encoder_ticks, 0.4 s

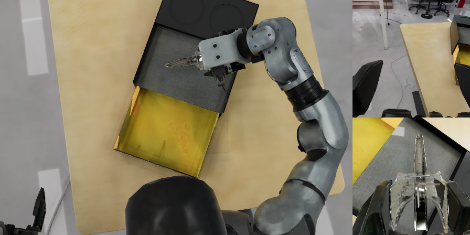R joints -64 -51 27 15 9 16 83, 334 -109 153, 10 63 -77, 99 3 15, 44. L joints 11 17 79 -40 -24 49 -82, 156 287 184, 92 -33 -23, -32 -95 5, 82. Camera 110 0 968, 15 -3 -99, -21 -98 0
1320,1463,2350,2215,2152,2225,2996,44,2171,2237,2942,1590,1778,2608,1118,82

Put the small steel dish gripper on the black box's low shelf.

1153,1536,2512,2350,2148,2338,3021,33,2171,2237,2942,1590,1778,2608,1118,82
